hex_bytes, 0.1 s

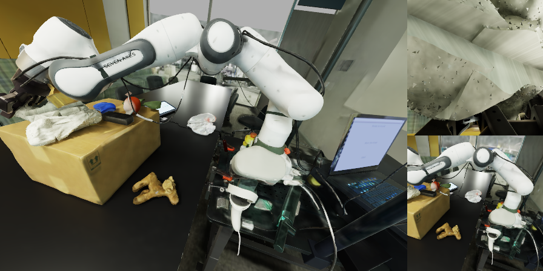R -567 239 383, -66 73 -16, 15 -8 -99, 34. Camera 576, 8 52 85, 99 -15 0

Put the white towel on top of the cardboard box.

7F180A7F68017F7806304
